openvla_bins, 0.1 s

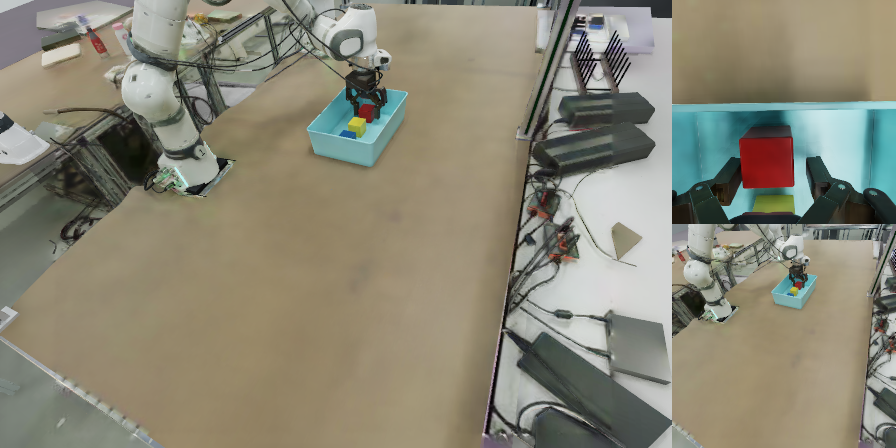R 116 -404 1281, 11 66 74, 88 28 -38, 64. Camera 734, -11 -65 -75

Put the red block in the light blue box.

127 120 119 128 128 128 255
